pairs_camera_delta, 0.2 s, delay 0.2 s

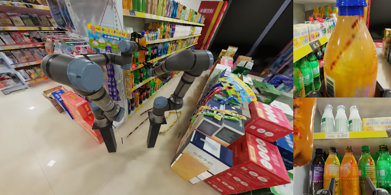R -28 -390 1047, -76 -65 7, 50 -52 69, 49. L -39 -462 881, 36 -40 84, 92 31 -25, 69. Camera 1346, 9 -77 -63

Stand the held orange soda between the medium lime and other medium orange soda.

R: position x=+63 y=-44 z=-89 rotation rx=-0.2 ry=+1.6 rz=+1.3 grip=+1 | L: position x=+0 y=+0 z=+0 grip=-40
